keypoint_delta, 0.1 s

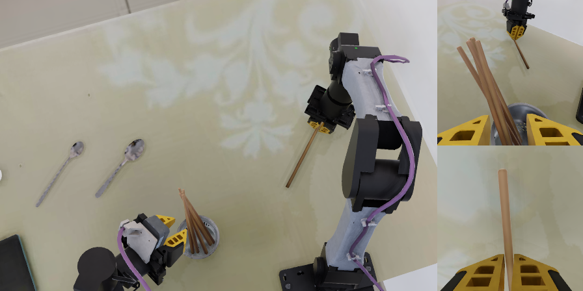R 229 1029 330, -14 97 -19, 88 3 -48, 4. L -78 880 83, 70 34 63, 71 -21 -67, 24. Camera 1060, 0 96 26, 100 0 0

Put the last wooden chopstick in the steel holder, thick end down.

R486453474495500514488503522 L496492496500506496500507496
